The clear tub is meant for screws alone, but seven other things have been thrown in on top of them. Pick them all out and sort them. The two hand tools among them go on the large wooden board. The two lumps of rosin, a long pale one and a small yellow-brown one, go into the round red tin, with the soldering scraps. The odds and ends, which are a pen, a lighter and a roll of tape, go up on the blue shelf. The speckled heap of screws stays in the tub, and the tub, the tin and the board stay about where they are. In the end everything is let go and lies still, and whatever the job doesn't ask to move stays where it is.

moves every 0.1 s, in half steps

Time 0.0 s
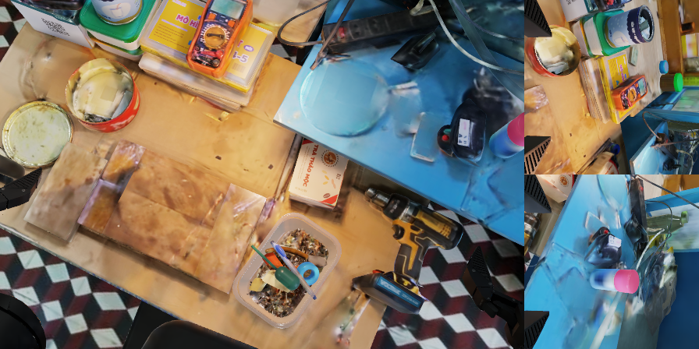C576 R600706274504556583600501494108e553695158 L412709316557558559572501430108e401691201

R486506495490492499500
R469512490480486495500
R449516487467474492500
R433522484459466491500
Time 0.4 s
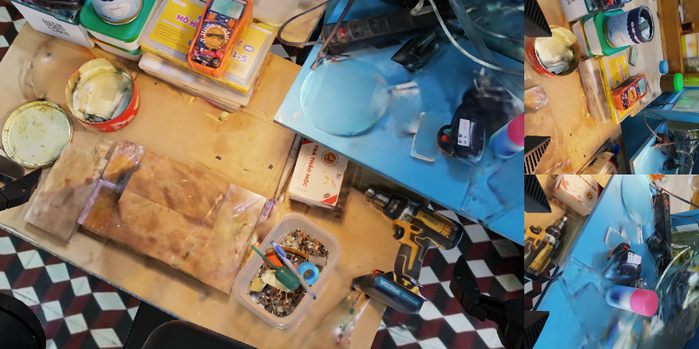C576 R593710271496571571600499506108e567692158 L412709316557558559572501430108e401691201

R429524483463458488500
R453512493479474491500
R484504497488494497500e599432506
R465510490474488496500e653388544
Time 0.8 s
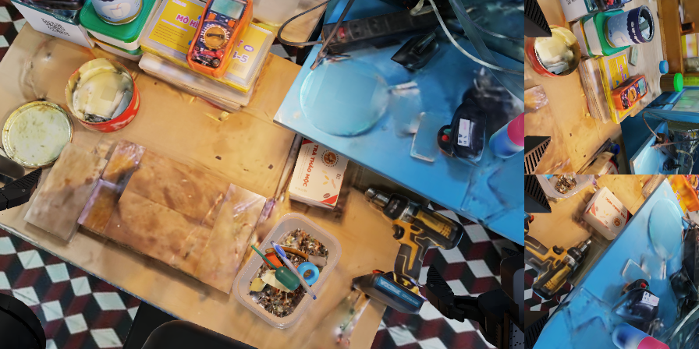C576 R583714270489580559597497523108e585684162 L412709316557558559572501430108e401691201

R436522474459472491487e688352580
R397532457447456485487e700322621
R362546439449444485464e673336633
R345562420451438483469e633372644
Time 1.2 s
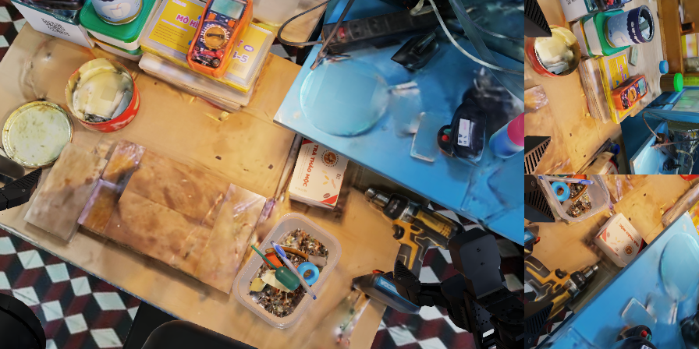C576 R571719272482586548593498538093e600674171 L412709316557558559572501430108e401691201

R352578405459442483460e576428619
R366588408473448486463e522488587
R392572435485460491461e498514556
R417542461494472498474
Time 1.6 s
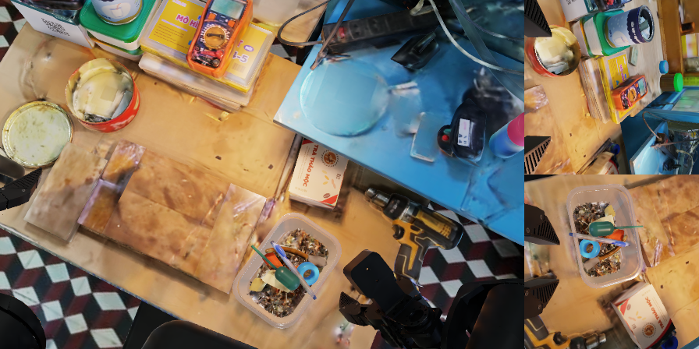C576 R544734257477594525575500567038e608669187 L412709316557558559572501430108e401691201

R467514492500488500486
R486504495500496502495
hold
hold
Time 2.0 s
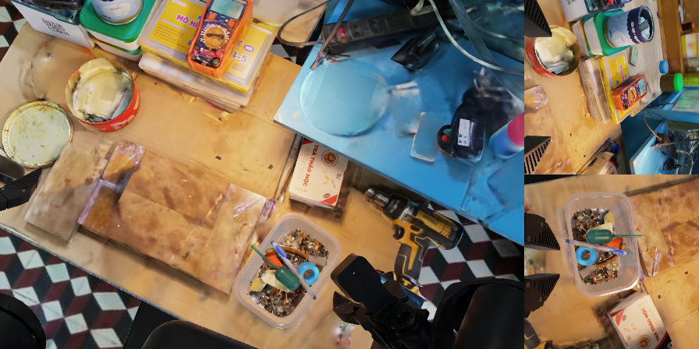C576 R542735256476594525572500569030e606671190 L412709316557558559572501430108e401691201

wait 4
R480510505499500492500
R461520511499498486500
R431528514499496484508
R429534517499496480508
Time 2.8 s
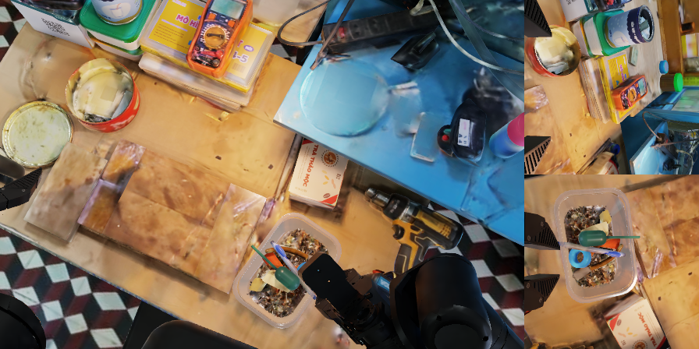C576 R534739259486596525572492569033e599678202 L412709316557558559572501430108e401691201

R425538513497496478511e456508621
R425538513496494476508e450502621
R435538516498494476509
R435540514499494478506
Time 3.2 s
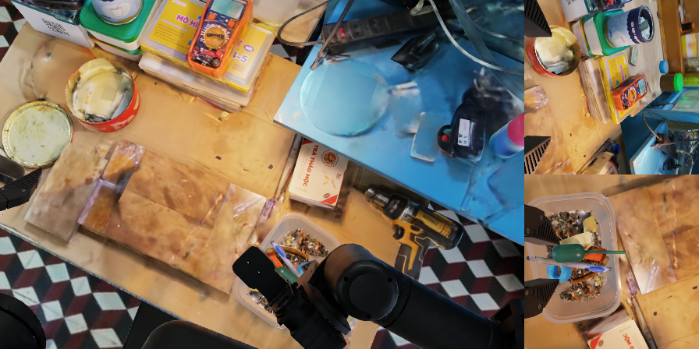C576 R521745261499597524570483570042e590681221 L412709316557558559572501430108e401691201

R459550515499496486505e454498561
R483556517499496492500e476494536
R503546516
R501534510
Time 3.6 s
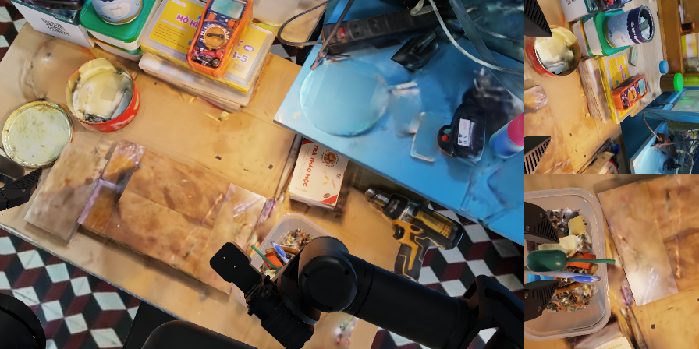C576 R516756264505597524567479571047e583681229 L412709316557558559572501430108e401691201

R502530506
R502528504e505488514
R500516502e507484516
R506504506
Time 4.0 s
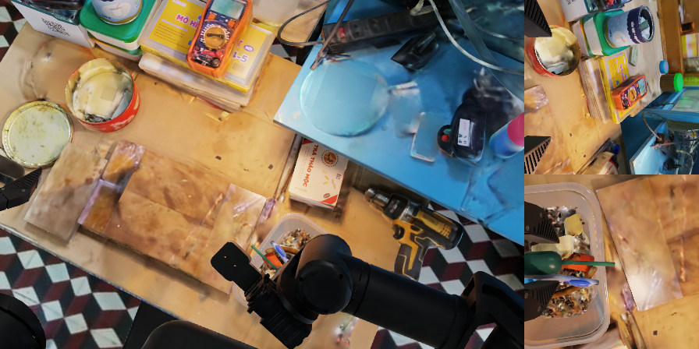C576 R516760265505597523567480571047e583680230 L412709316557558559572501430108e401691201

R504500504
hold
hold
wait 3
R500500500500500500460
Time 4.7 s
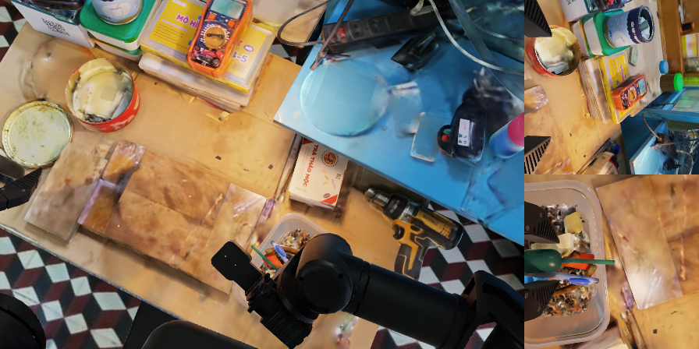C576 R516760265505597523567479571043e583680231 L412709316557558559572501430108e401691201

R500500500500500500460
R500500500500500500462
R500500500500500500472
R500500500500500500472
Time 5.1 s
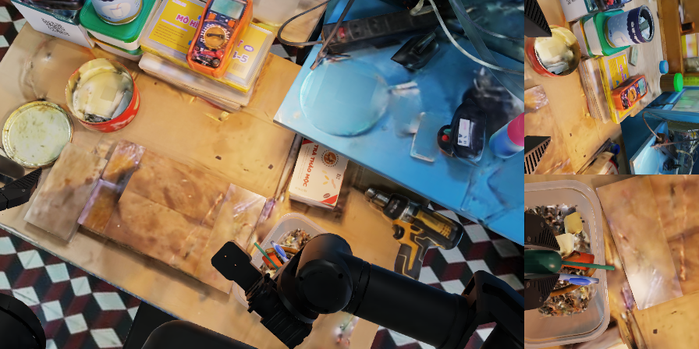C576 R516760265505597523567479571029e583679231 L412709316557558559572501430108e401691201

R500500500500500500472
R500482498
R500464494
R496434498
R496412502
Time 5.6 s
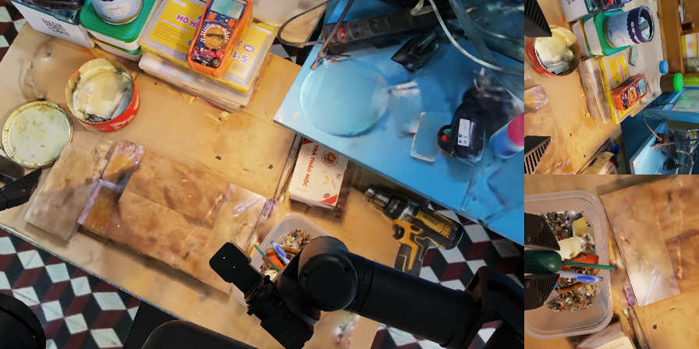C576 R516751263506597522567480571029e584676234 L412709316557558559572501430108e401691201

R494416526498478504490e516422565
R493430545492458505490e511400579
R502446568494448502490
R498464570490446505490
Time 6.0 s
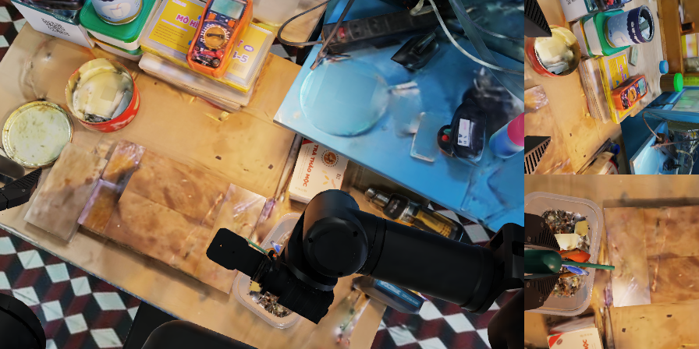C576 R515740270496599515544488589029e586663245 L412709316557558559572501430108e401691201

R496474568488446505490e490444539
R492470567488446505490
R494470565488440505490e519338553
R496466568486432505490e515318549
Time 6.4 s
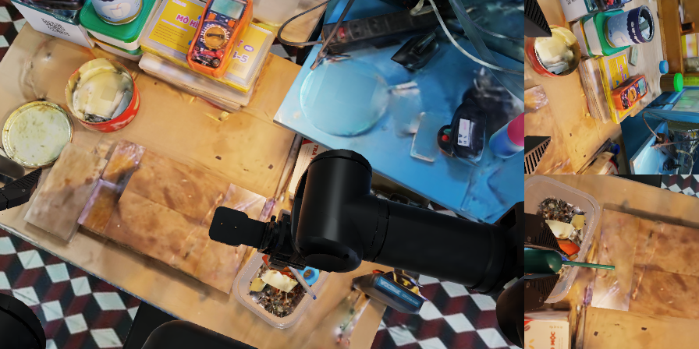C576 R512738278489599507524496597029e585652250 L412709316557558559572501430108e401691201

R506466560490436501490e508340538
R517470545492444497490e504374526
R522478525496462494490e501420514
R519490513500488494490
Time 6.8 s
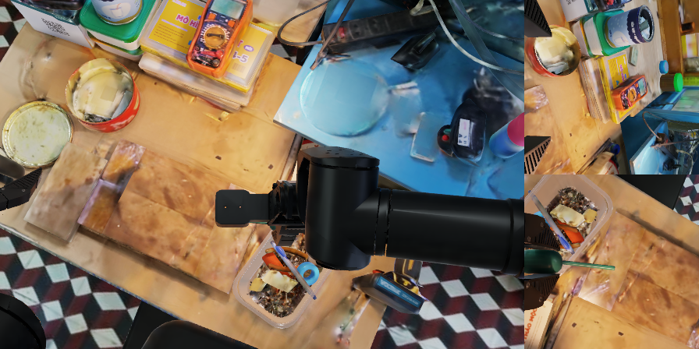C576 R513734286487599500498500600029e586634254 L412709316557558559572501430108e401691201

R504500500
hold
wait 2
R477510510500490498490
R453520521502484494490
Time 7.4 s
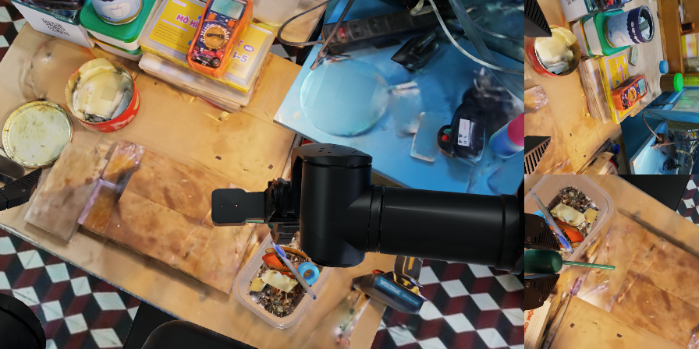C576 R511736287489599499494500600029e582634257 L412709316557558559572501430108e401691201

R420534535503472490490
R399542545503466488490
R403558542501466486490e374538536
R414568540501470488490e415650489
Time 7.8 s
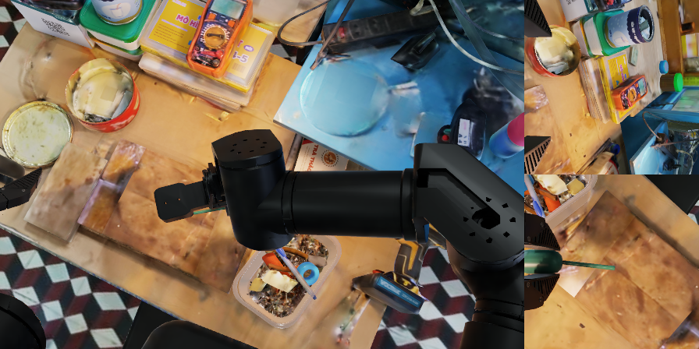C576 R493743296498600501471499596029e561640264 L412709316557558559572501430108e401691201

R445586514500484494490
R460600499498492498490e471698430
R475608486e471670424
R487608479494502500490e471640422
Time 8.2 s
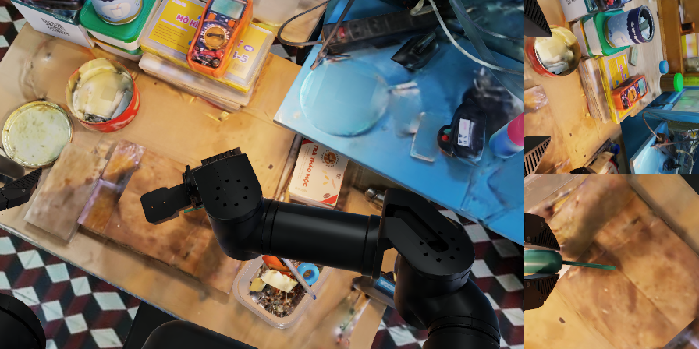C576 R488759300501600503465498594029e555667255 L412709316557558559572501430108e401691201

R494584472492504503490
R495552482494502502490
R498522496
R495510492
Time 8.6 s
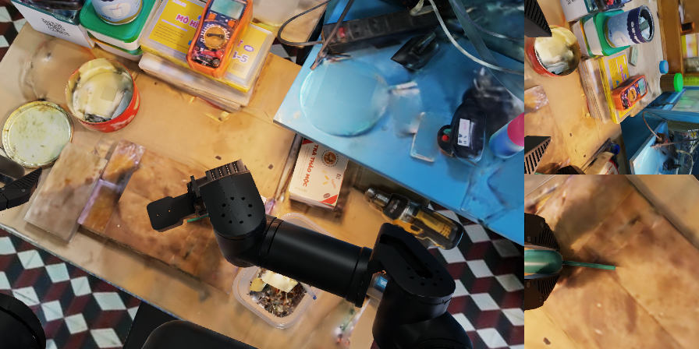C576 R488768298501600500466500594029e552679247 L412709316557558559572501430108e401691201

R494502496498502502514
R496502498500502500514
R498502498500500500512
R498502496498500500506e502494506
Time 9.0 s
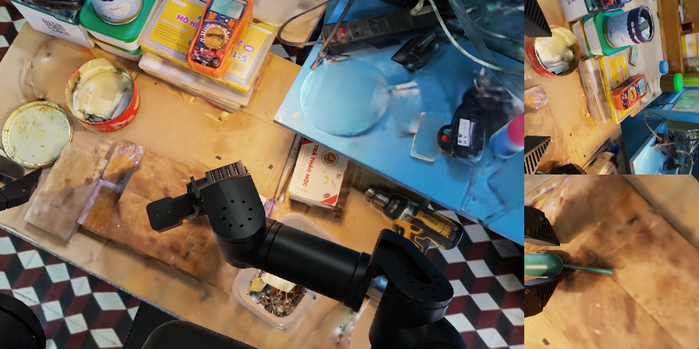C576 R487768297500600500466500594041e552681245 L412709316557558559572501430108e401691201

Re503490508
hold
hold
hold
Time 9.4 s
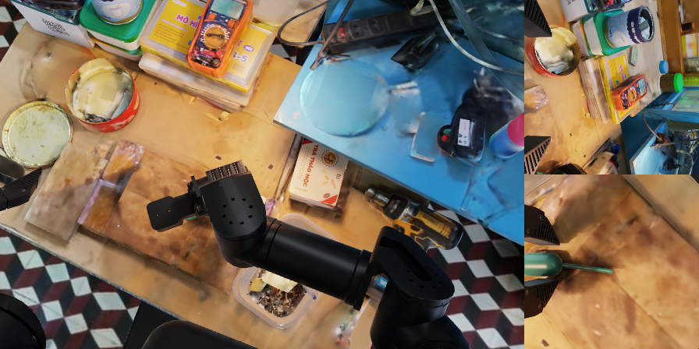C576 R487768297500600500466500594042e552680246 L412709316557558559572501430108e401691201

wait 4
R498472500
R498446500
R508416495502506502500
R521400487502512506500
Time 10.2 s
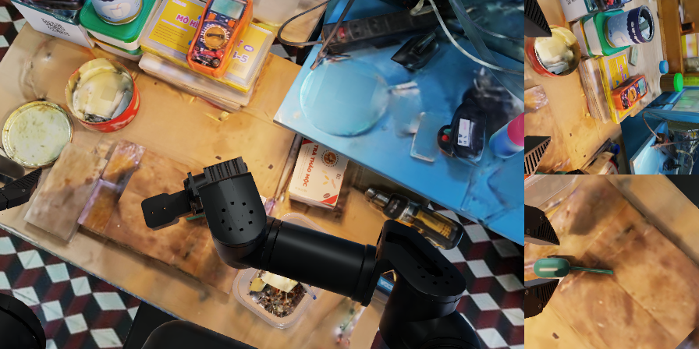C576 R488756296499600499469500595042e557678247 L412709316557558559572501430108e401691201

R544424463505528512500
R565454446505544518500
R575484423501550520496
R571488421503550520500
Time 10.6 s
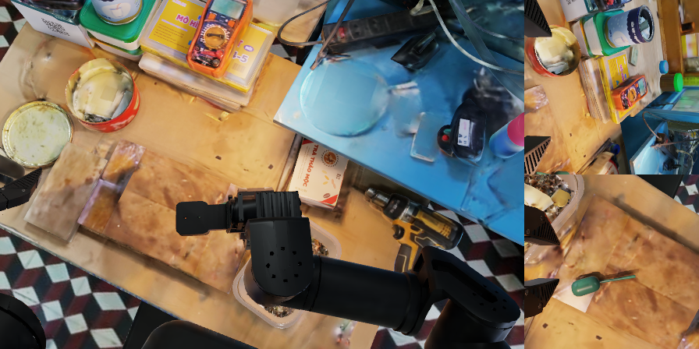C576 R501747286489599506500494600041e572681237 L412709316557558559572501430108e401691201

R571492419503548520494
R571492419501548520500
R573492421501550520495
R571496415501550520500
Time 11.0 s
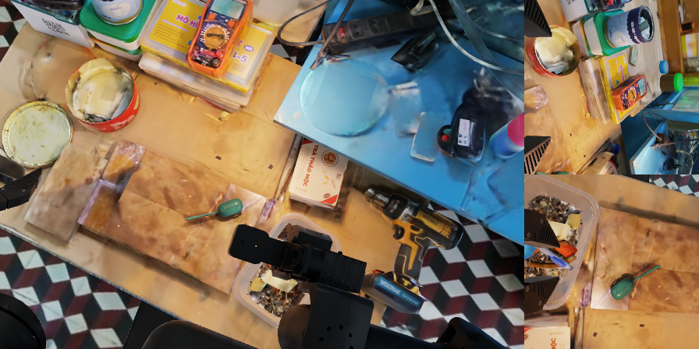C576 R516743273480596517535491593035e581690212 L412709316557558559572501430108e401691201

R572502409499552522500
R573498413499552522500
R571496421499548520500
R565496426499544518500e448484313
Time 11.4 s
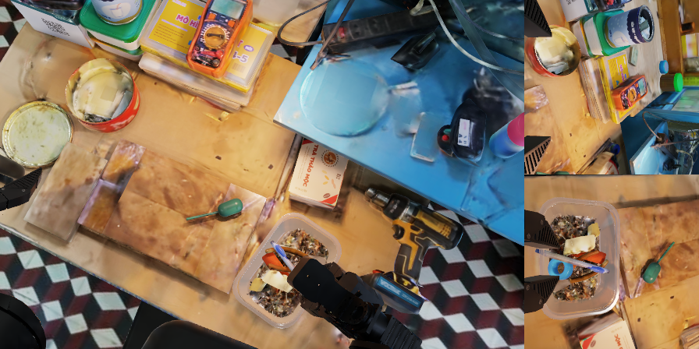C576 R528742260474593526562496578034e580694180 L412709316557558559572501430108e401691201

R548498443499534512495e439484356
R533504456497524508495
R515502479498510504500
R505500492e485496479
